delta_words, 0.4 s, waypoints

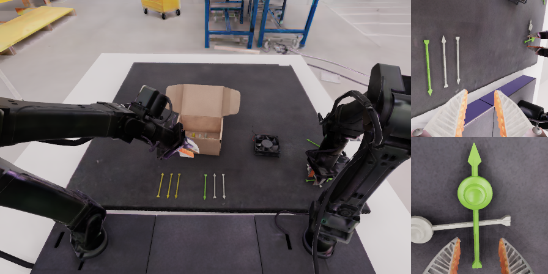R 364 610 436, -1 100 -2, 10 -2 -99, 32. L -35 475 432, 73 67 15, 67 -74 -1, 21. Camera 629, 0 69 72, 100 0 0

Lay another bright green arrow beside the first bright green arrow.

R down 6 away 1 tipaway 1 open 1 L left 1 down 1 away 1 tipaway 0 open 1
